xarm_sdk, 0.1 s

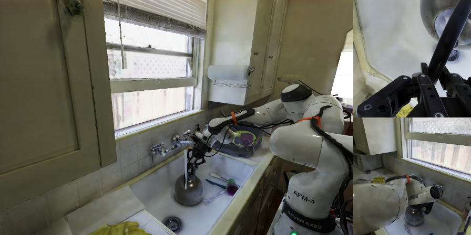R 559 -111 45, 20 67 -72, -84 -27 -48, 21. Camera 0 616 614, 65 -71 -28, -73 -68 1
arm.set_servo_cartesian([558.8, -111.1, 45.4, -146.5, 30.2, -53.6])
arm.set_gripper_position(198)

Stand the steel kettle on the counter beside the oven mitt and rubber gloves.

arm.set_servo_cartesian([557.0, -120.3, 63.3, -147.2, 29.7, -53.9])
arm.set_gripper_position(0)
